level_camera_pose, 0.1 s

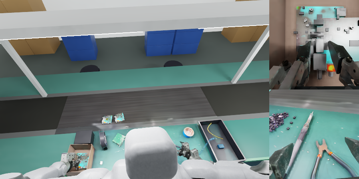R 301 1114 440, -33 58 75, 91 0 41, 87. L -481 1188 337, -1 90 43, 100 0 1, 29. Camera 1228, -2 73 69, 100 2 0
R575778360467558575591500541087 L380797334499590543600500501029

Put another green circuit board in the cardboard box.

R575778360467558575591500541088 L380794335499590543600500501030
